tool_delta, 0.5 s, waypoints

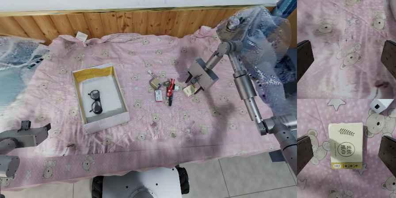R 308 809 449, -17 98 -11, -53 0 85, 78. L -444 731 175, -7 84 54, 99 1 11, 78. Camera 872, 6 91 41, 100 -6 0

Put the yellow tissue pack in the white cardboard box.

R500501534501508497501 L500500500500500500499
